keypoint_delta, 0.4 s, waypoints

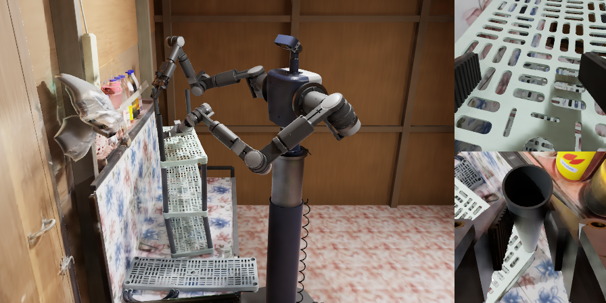R -381 445 2076, -37 78 -50, -78 4 63, 23. L -264 610 1882, -35 48 80, 91 -2 41, 73. Camera 1097, 0 34 94, 100 0 0

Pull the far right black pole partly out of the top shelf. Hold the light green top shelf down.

R499461499486500510520498481 L499487497499504497506503502
